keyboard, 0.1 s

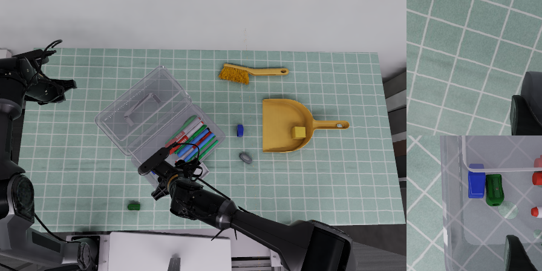R -39 765 62, -18 94 30, 76 -6 64, 35. L -361 745 267, -3 99 12, 96 0 29, 15. Camera 868, 6 98 21, 100 -6 0

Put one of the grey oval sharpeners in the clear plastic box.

R> d3 r1 w2 e1 L> d5 r5 s3 x15
